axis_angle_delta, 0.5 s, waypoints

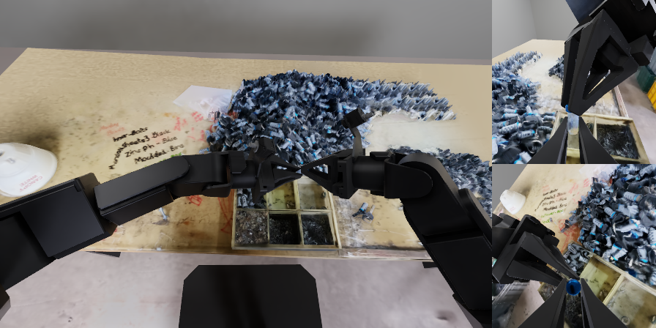R 418 -104 175, 38 72 -58, 55 -68 -49, 15. L 417 -80 158, 10 -98 -17, -99 -11 1, 11. Base. Camera 216 25 559, 49 -1 -87, -1 -100 1

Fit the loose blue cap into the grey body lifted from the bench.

right position: 0.1 0.2 -0.3; rotation: -0.77 0.58 0.27 0.3; gripper: 0.9
left position: 0.0 0.0 0.1; rotation: -0.80 0.15 -0.58 0.5; gripper: 0.4
base: 0.0 0.0 0.0
